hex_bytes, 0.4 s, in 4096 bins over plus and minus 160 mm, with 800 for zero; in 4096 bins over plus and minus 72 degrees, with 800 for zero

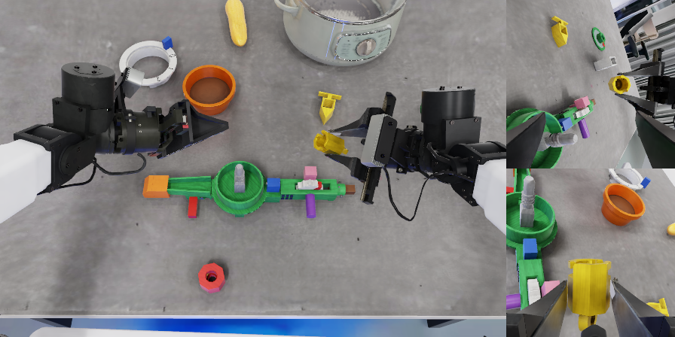R 140 578 347, -71 57 41, 26 -33 91, 34. L -56 540 345, 87 40 28, 47 -83 -29, 75. Camera 706, 1 89 46, 100 -2 0

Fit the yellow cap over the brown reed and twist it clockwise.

54B7397607C4693728FFF6EF78289B9437B0958174
